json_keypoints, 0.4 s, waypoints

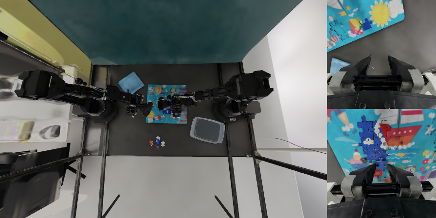R 5 -82 19, -1 -1 -100, 100 -3 -1, 25. L 2 183 82, 0 1 -100, -92 40 1, 44. Camera -156 -10 807, 20 2 -98, 0 -100 -2
{"right": {"points": [6.0, -81.1, 139.1, -17.4, -81.0, 19.2, 27.8, -82.4, 19.0]}, "left": {"points": [2.0, 181.2, 201.9, -27.6, 195.5, 82.2, 30.8, 170.1, 81.7]}}

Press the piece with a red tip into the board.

{"right": {"points": [6.3, -88.8, 143.0, -13.5, -88.7, 23.1, 24.7, -89.9, 22.9]}, "left": {"points": [2.0, 181.2, 202.0, -27.9, 195.5, 82.3, 31.2, 169.8, 81.8]}}
